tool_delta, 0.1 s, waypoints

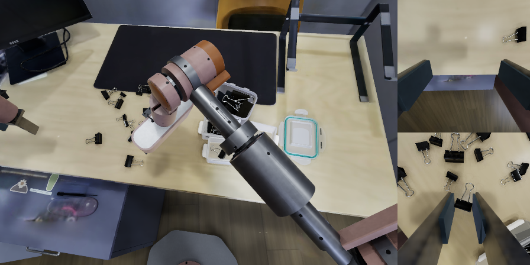R -125 506 223, -22 95 22, 66 -2 75, 20. L -477 441 221, 0 100 -1, 99 0 -14, 78. Camera 569, -6 91 40, 100 6 0

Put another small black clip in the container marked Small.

R467537477500493490489 L500500500
